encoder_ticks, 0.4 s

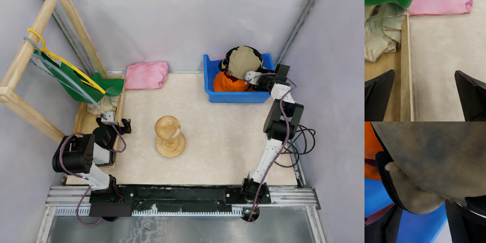R joints -18 128 100 -13 -27 -91, 598 -460 121, 79 22 -58, 62 -21 76, 63. L joints 5 93 10 76 10 -1, 361 310 91, 99 -8 -13, -7 -100 3, 90. Camera -166 -38 983, 50 2 -87, 1 -100 -2
1839,3500,3183,1905,1742,1017,63,2100,3108,2161,2911,2159,2038,90

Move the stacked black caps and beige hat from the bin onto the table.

1827,3437,3037,2229,1659,1064,47,2100,3108,2161,2911,2159,2038,90
